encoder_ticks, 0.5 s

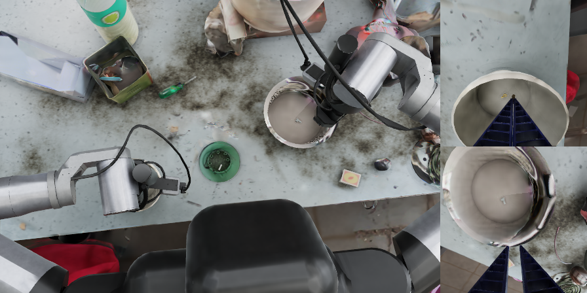R joints -74 -79 59 -109 -93 90 -76, 345 -284 135, 1 0 -100, 58 -82 0, 19. L joints -65 74 -73 -140 69 80 104, 228 207 44, 0 0 -100, -99 16 0, 3. Camera 140 7 1026, 18 -2 -98, -10 -99 0
1207,1152,2723,812,988,3068,1183,19,1309,2895,1221,458,2835,2954,3237,3

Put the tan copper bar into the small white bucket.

1207,1152,2723,812,988,3068,1183,19,1361,2871,1226,481,2789,2954,3245,14
